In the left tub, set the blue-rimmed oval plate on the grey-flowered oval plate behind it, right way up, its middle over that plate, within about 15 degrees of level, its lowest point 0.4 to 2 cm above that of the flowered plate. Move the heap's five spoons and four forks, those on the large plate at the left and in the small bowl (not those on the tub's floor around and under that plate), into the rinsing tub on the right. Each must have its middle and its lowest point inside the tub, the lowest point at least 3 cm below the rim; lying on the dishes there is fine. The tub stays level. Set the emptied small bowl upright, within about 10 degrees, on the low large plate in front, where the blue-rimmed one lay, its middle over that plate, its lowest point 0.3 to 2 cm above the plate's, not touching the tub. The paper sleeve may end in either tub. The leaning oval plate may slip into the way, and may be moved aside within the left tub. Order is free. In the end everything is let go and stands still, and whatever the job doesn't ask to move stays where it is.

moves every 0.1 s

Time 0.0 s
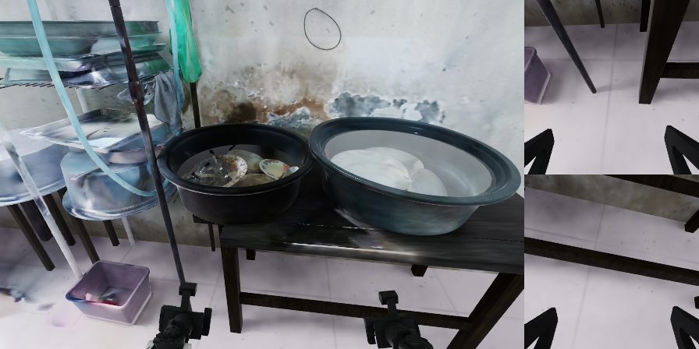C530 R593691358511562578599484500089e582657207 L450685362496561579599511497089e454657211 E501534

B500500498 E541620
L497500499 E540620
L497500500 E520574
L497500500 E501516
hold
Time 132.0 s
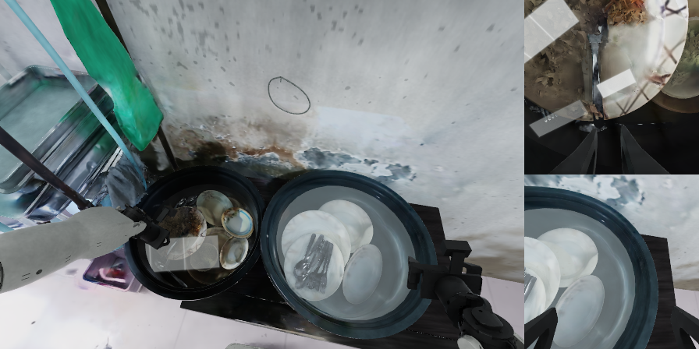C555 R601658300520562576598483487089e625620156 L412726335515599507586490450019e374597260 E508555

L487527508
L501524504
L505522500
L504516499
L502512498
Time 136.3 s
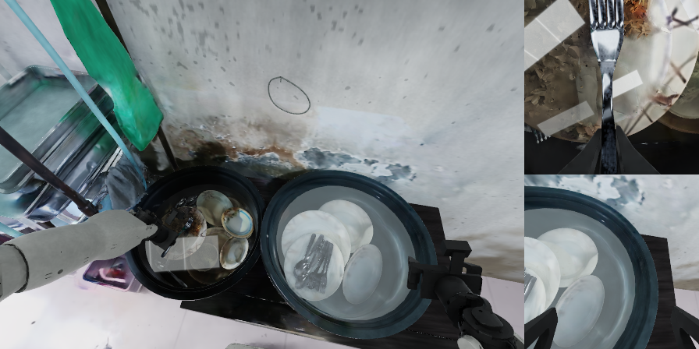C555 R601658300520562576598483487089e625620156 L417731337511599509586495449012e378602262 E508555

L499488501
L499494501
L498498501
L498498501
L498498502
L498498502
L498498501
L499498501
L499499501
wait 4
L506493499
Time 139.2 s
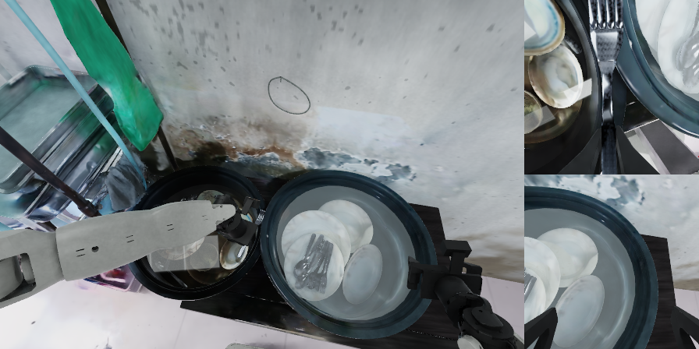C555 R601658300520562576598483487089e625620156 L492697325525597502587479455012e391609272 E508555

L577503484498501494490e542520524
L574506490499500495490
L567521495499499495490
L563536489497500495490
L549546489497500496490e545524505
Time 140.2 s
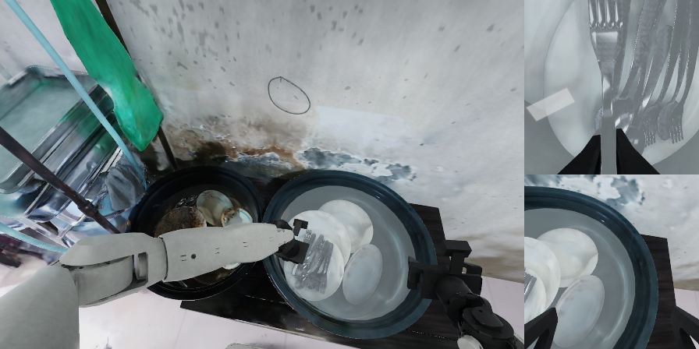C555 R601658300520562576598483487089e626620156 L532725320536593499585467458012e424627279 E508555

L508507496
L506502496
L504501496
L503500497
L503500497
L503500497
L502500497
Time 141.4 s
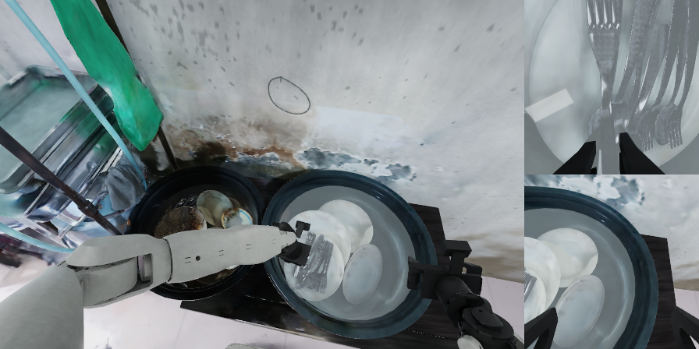C555 R601658300520562576598483487089e626620156 L534726319536593498584466458016e426628279 E508555

L500499501500500500520
hold
hold
hold
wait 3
L497492500
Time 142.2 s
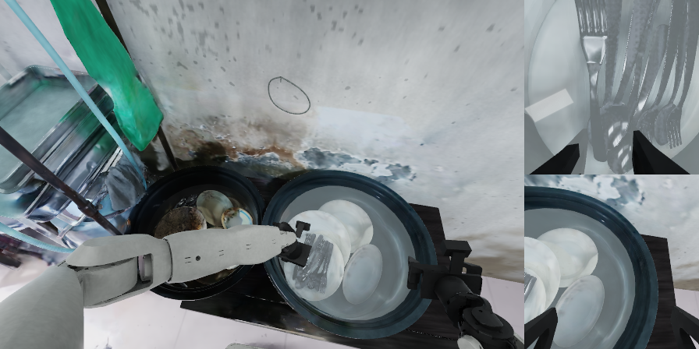C555 R601658300520562576598483487089e626620156 L534726319536593498584466458035e426628279 E508555

L494485500
L488471500
L479462504
L473450506
L471442504
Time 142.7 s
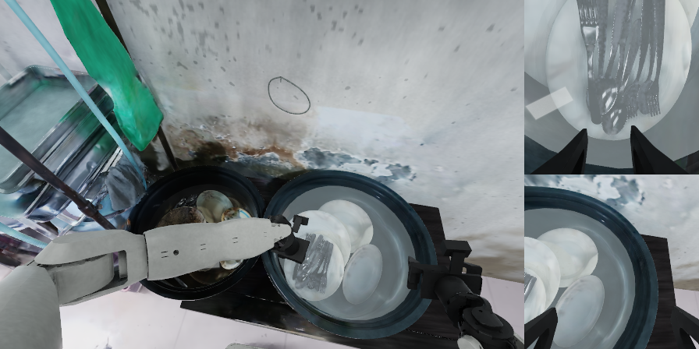C555 R601658300520562576598483487089e626620156 L529709318537593498584465458035e415622279 E508555

L474444500
L475450500
L479460500e473472507
L482466501e478472509
L487474505
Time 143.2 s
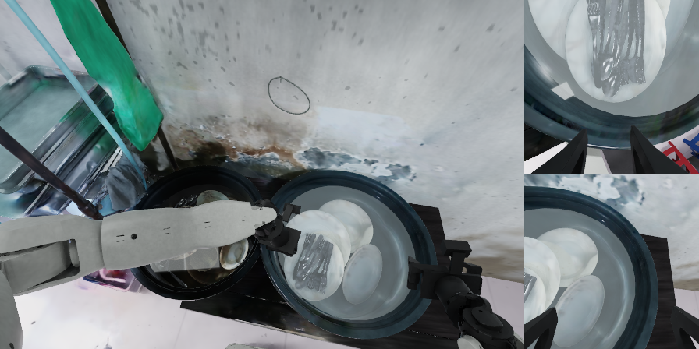C555 R601658300520562576598483487089e626620156 L520687316537593497583465457035e402611281 E508555

L491481506
L494492501
L495498500e496492504
L496500500e498493504
L497498503
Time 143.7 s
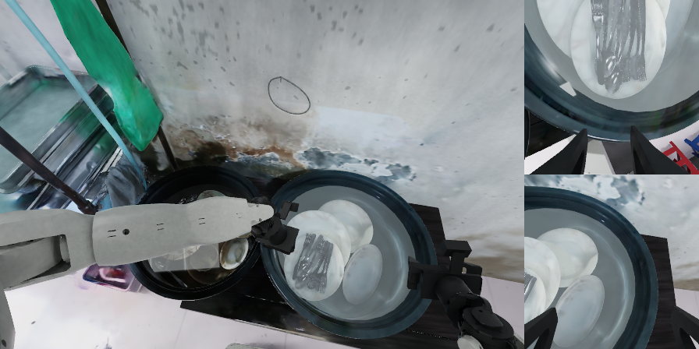C555 R601658300520562576598483487089e626620156 L519685316536593498584466457035e400608282 E508555

L498496505
L498497503
L498499501
hold
hold
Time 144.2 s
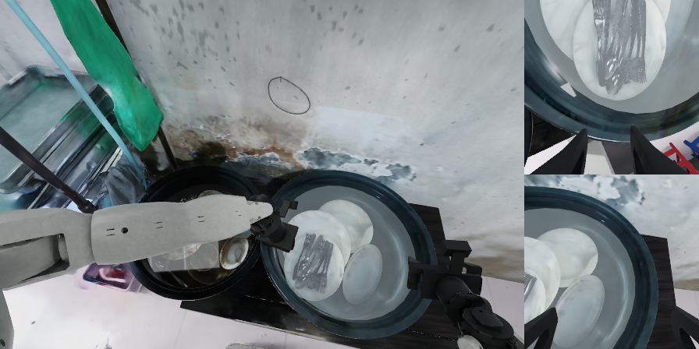C555 R601658300520562576598483487089e626620156 L518684317536593498584466457035e399608283 E508555

hold
hold
hold
hold
hold
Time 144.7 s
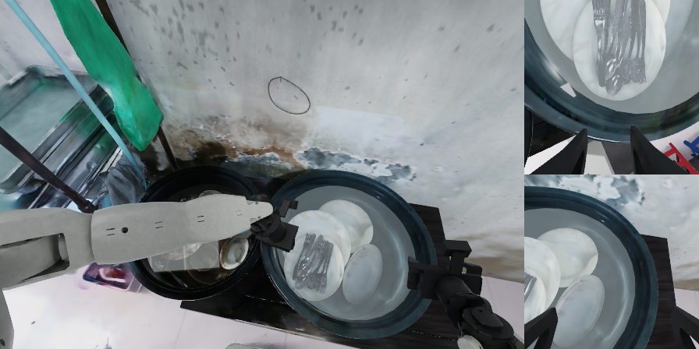C555 R601658300520562576598483487089e626620156 L518684317536593498584466458035e400608283 E508555

hold
hold
hold
hold
hold
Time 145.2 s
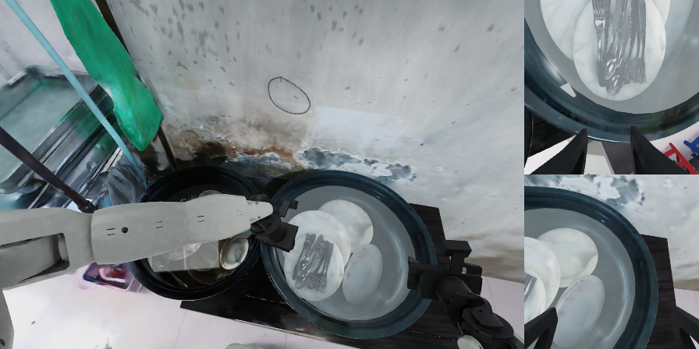C555 R601658300520562576598483487089e626620156 L518684317537593498584466458035e400608283 E508555

done
